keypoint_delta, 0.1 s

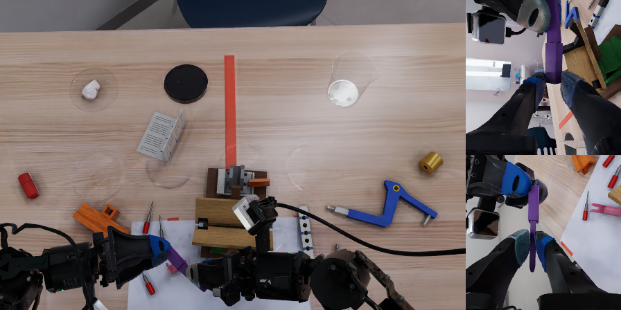R -53 650 65, -90 43 8, 44 85 31, 4. L -91 658 96, 97 16 20, -12 97 -22, 14. Camera 814, 0 94 33, 100 0 0

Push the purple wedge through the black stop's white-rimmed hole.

R500500500494489495506511504 L500500500501491502499509498
